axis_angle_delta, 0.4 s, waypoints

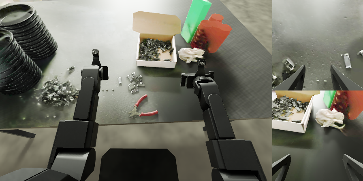R 607 -272 115, 85 -7 -52, 0 -99 15, 99. L 621 215 107, 62 10 -78, 7 -99 -8, 47. Base. Camera 217 25 622, 50 0 -87, 0 -100 0

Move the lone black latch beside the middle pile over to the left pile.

right position: 0.0 0.0 0.0
left position: 1.3 -4.2 -0.8; rotation: -0.28 0.95 0.14 8.5; gripper: 4.8
base: 0.0 0.0 0.0
